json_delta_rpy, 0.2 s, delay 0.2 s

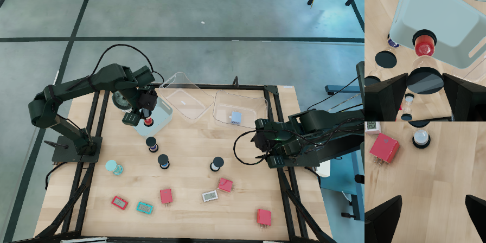R -29 -273 171, -7 41 -91, 99 15 0, 65. L 112 176 190, -9 -27 -96, 95 -31 0, 46. Camera -262 24 935, 41 0 -91, 2 -100 1

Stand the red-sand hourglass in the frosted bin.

{"right": {"grip": 0.82}, "left": {"position": {"x": 3.0, "y": -0.1, "z": -26.0}, "rotation": {"roll": -0.7, "pitch": 0.3, "yaw": -1.8}, "grip": 0.00}}
